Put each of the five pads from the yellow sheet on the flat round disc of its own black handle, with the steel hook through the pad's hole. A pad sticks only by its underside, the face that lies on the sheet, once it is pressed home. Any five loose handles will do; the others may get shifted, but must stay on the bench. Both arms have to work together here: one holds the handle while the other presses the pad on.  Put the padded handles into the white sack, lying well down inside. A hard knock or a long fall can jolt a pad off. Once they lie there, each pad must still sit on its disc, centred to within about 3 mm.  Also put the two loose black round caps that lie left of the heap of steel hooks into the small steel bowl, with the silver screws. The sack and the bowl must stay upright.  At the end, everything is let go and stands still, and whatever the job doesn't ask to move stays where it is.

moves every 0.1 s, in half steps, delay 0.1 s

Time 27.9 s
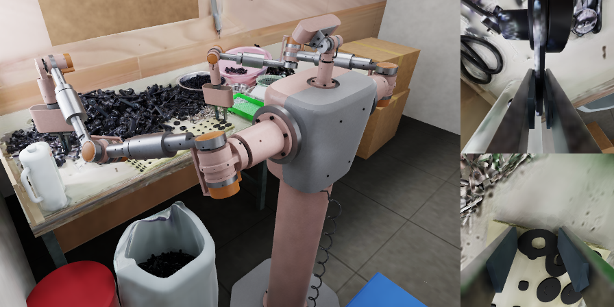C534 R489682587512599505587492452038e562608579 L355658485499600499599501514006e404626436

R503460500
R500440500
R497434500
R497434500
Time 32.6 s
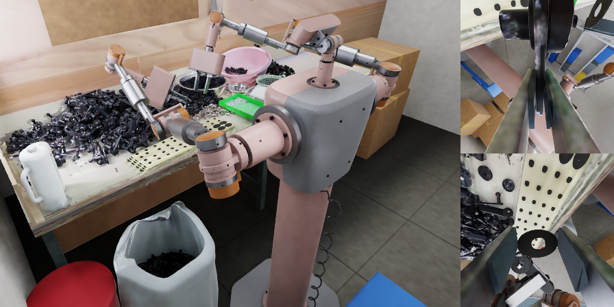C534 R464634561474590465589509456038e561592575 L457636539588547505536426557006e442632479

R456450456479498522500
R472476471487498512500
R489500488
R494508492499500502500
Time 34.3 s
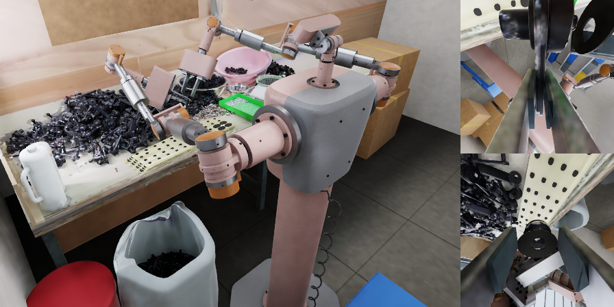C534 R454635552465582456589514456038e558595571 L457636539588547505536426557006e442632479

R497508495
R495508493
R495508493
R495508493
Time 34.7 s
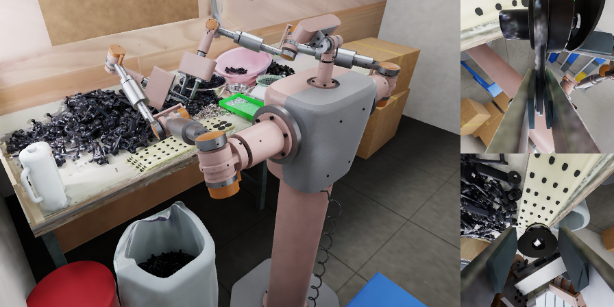C534 R453638552465583456589514456038e557597570 L457636539588547505536426557006e442632479

R497510495
R495508493
R498504496
hold
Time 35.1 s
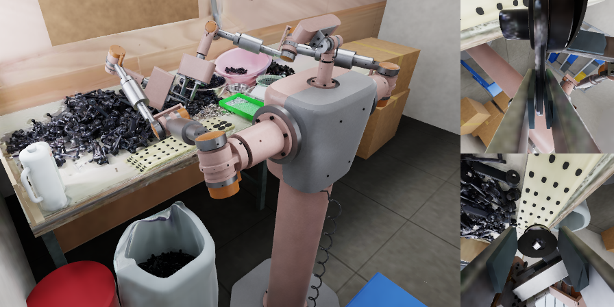C534 R453639551465583456589514456038e557597570 L457637539588547505536427558006e442632479

hold
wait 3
R500498503
R502494504
R503492505
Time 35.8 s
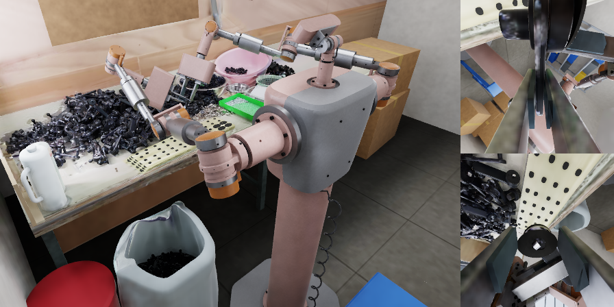C534 R453639551465583456589514456038e557597570 L457636539588547505536426557006e442632479

R503490505
R502494504
hold
hold
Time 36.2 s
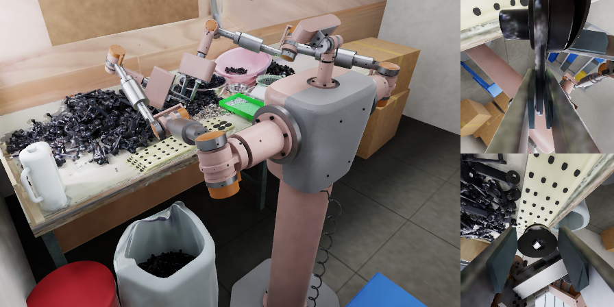C534 R453638552465583456589514456038e557597570 L457636539588547505536426556006e442632479

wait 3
R498504499
R497506495
R498504496
hold
hold
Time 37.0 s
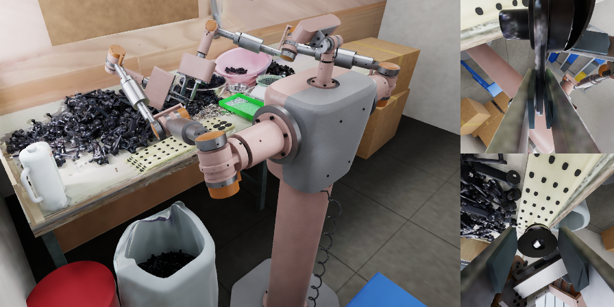C534 R453638552465583456589514456038e557597570 L457636539588547505536426557006e442632479

hold
hold
hold
R498502499
R497502497
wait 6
R498504499
R497506497
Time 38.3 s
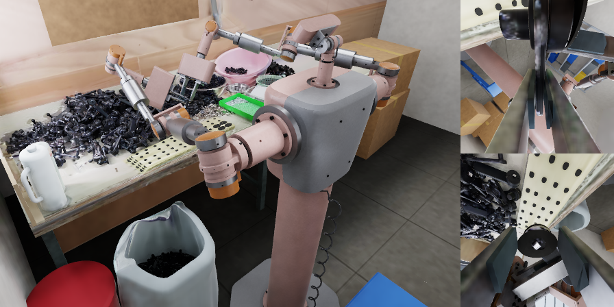C534 R453639551465583456589514456038e557597570 L457637539588547505536427557006e442632479

R497504497
hold
hold
hold
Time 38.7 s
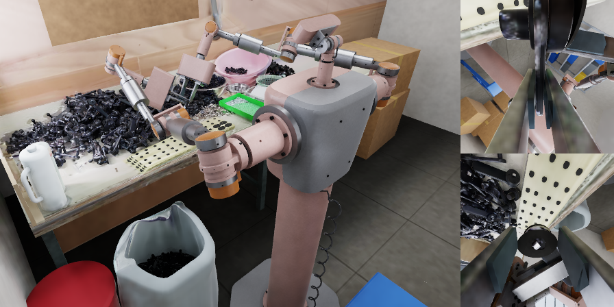C534 R452639551465583456589514456038e557598570 L456637539588547505536427558006e442632479

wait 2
R500500500500500500521
R500500500500500500521
R501500498498500499505
R502500501
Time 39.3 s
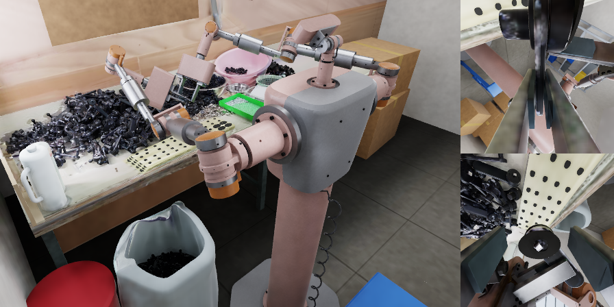C534 R452639551464582456588514455059e557598570 L457636539588547505536426557006e442632479

hold
hold
R509482511
R518462523
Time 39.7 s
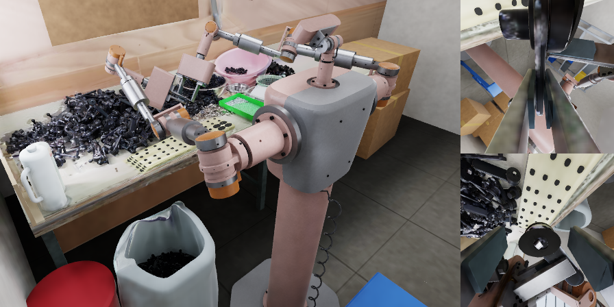C534 R453638551465583456589514456059e557596570 L457636539588547505536426557006e442632479

R525458526506492500495
R529462524510484501495
R530496520516478500494
R529528519518474500494
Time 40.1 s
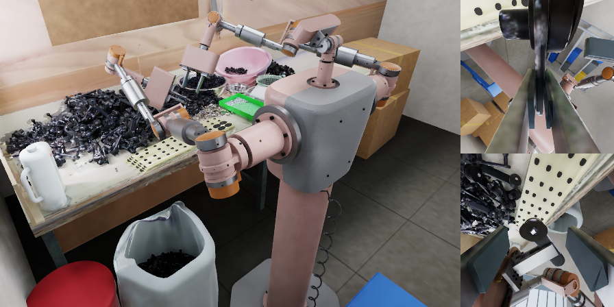C534 R458631556469585458593518467051e558592570 L457636539588547505536426557006e442632479

R530542520520472498494
R530544520520472498494
R530544520518470497494
R529544522518470497494e502518510
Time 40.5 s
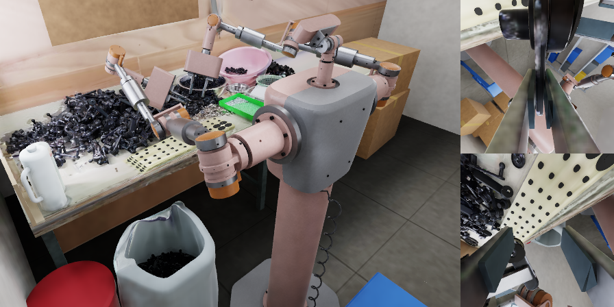C534 R465640560478591465598520492042e559594572 L457636539588547505536426557006e442632479

R529542522520474498494
R529542519518472500494
R530544520520470498494
R530544520520472498494
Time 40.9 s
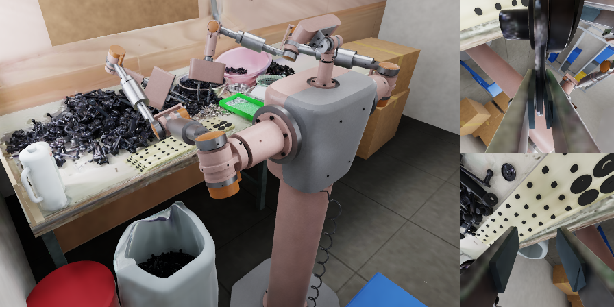C534 R470649564485596475597519516033e560599575 L457636539588547505536426557006e442632479

R530544520520470498494
R529544522520470498494
R529542522520472498494
R529542522520472498494
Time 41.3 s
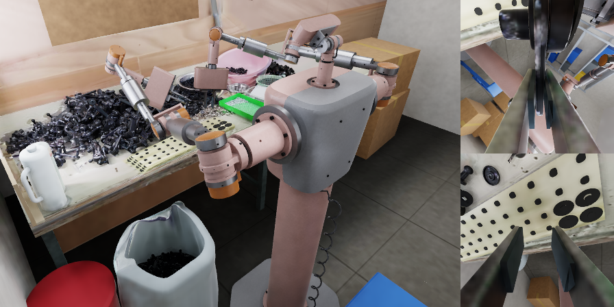C534 R477659568491599488589514543023e563605581 L457636539588547505536426557006e442632479

R529544522520470498494
R529544522520470498494
R529542522518472500494
R526536519516474500494e524508528
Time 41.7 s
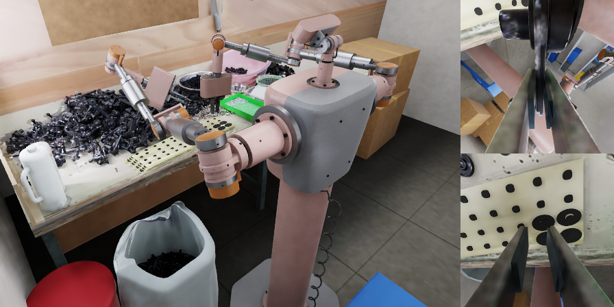C534 R482667572493600499579507561015e566608585 L457636539588547505536426557006e442632479

R518526513511484499494e516502519
R514524509508490499500
R508522506506492500500
R506520505506494500500
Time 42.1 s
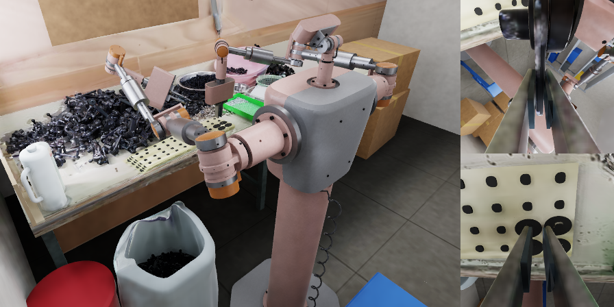C534 R485672574493600505573502569009e569610589 L457636539588547505536426557006e442632479

R505516504
R503512503502498501500
R502510504
R500510503
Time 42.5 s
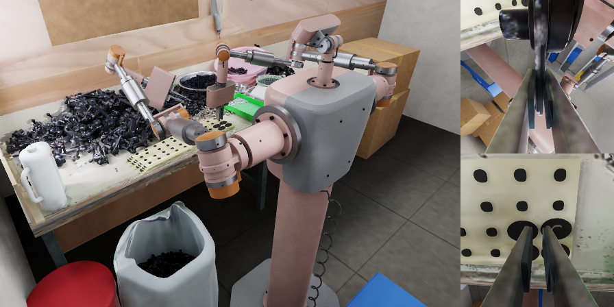C534 R486675574492599506571501570009e570612589 L457636539588547505536426557006e442632479

R500512500
R500512500
R502510501
R500504503
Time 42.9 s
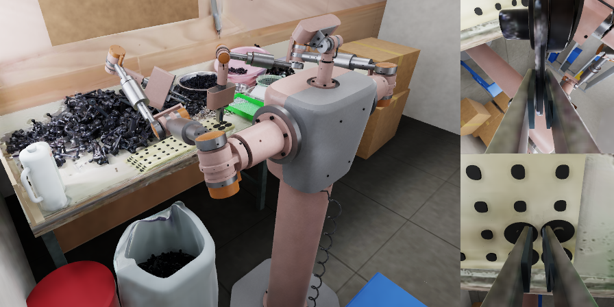C534 R486677574492599506571501570009e571613590 L457636539588547505536426557006e442632479

hold
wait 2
L494502500503500500495e495502496
L479502503509496502495e483506489
L456504505519490505495e468514476
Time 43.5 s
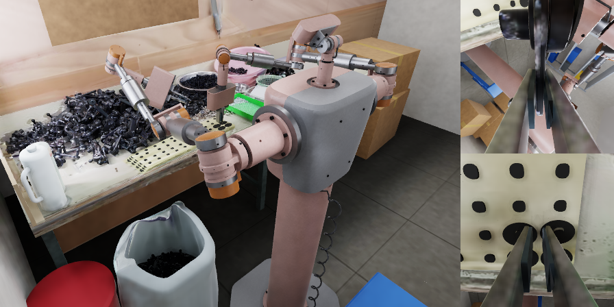C534 R486677574492599506571501570009e571613590 L456636540588547507536424555006e439633477

L432506503528488510495e451520459
L415508499532486514495e435522443
L403510494537486521495e427524428
L395512485542488528495e422526413
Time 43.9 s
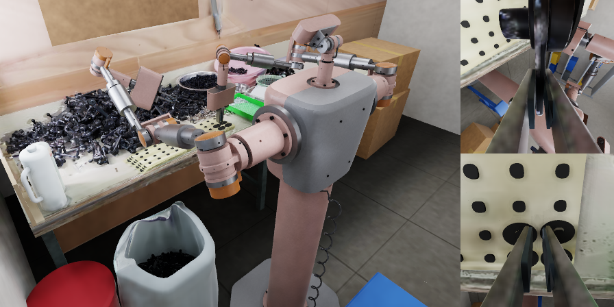C534 R486677574492599506571501570009e571613590 L439637540581551528540416537006e428636466

L396514475544490532495e417524396
L403516466543496536495e417520381
L416522453540502539495e420512368
L438532443536508538495e428506356
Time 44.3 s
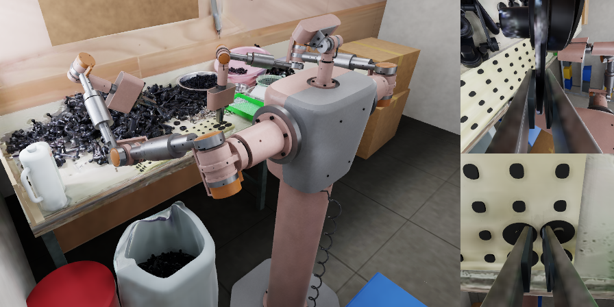C534 R486677574492599506571501570009e571613590 L419640533565558549564424505006e410640439

L460544432532514537495e438496346
L483556423527518536495e448486341
L505568413521522531495e461472339
L527578405516524524495e474460342
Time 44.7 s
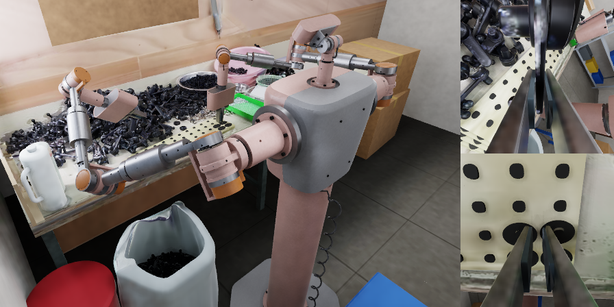C534 R486677574492599506571501570009e571613590 L417649520558561553579441481006e401637412

L542584397513522516495e485448347
L554586389508520509495e497438354
L564582384503516503495e507428367
L568574382501510498495e515422379
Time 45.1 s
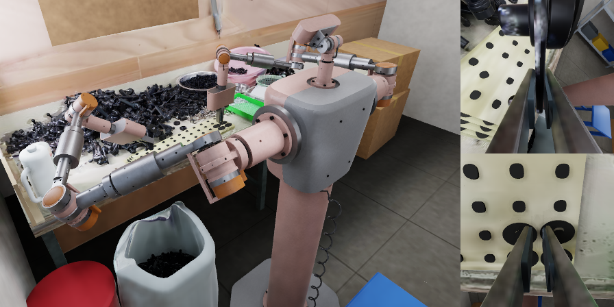C534 R486677574492599506571501570009e571613590 L428665499562561549579451462006e400625383

L568564385501506496495e522420393
L564554392498500493495e526420410
L560542404496496492495e528424427
L551532415498494493495e529428441
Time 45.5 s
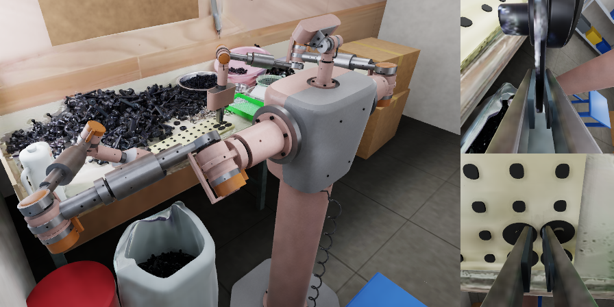C534 R486677574492599506571501570009e571613590 L442676477565558549576449460006e404610364

L542524431497492495495e526436454
L534518445494492495495e523448467
L525512458495494496495e518462476
L514506478e512478486
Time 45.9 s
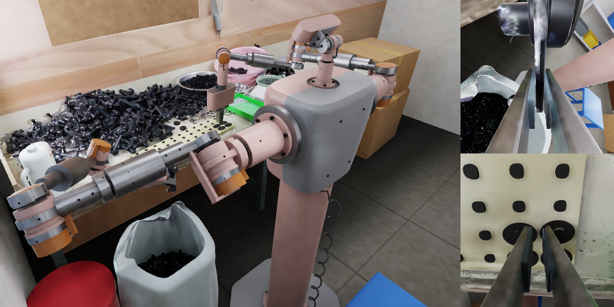C534 R486677574492599506571501570009e571613590 L449680465565557551576445465006e408600356

L505502491e505492494
hold
hold
hold
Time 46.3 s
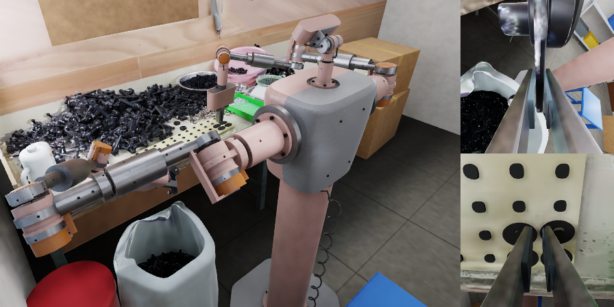C534 R486677574492599506571501570009e571613590 L450680464564557551576445465006e409598355

hold
L498504499e500500500
L498516496503506505495e497506503
L500530494507514514495e494514508
L498546490510522519495e488522514
L498560490512528523495e486534520
